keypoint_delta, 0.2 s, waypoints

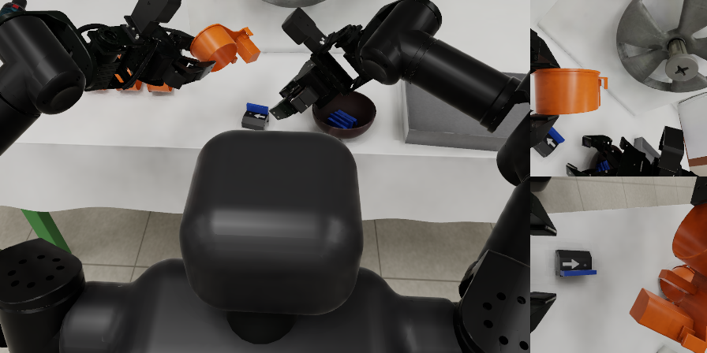R 21 618 769, -67 70 23, 35 2 94, 61. L -127 495 762, 59 41 70, 58 39 -72, 47. Camera 685, -1 74 68, 100 2 0

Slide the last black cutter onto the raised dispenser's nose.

R497509501504503501496500494 L491499498474481534527518468
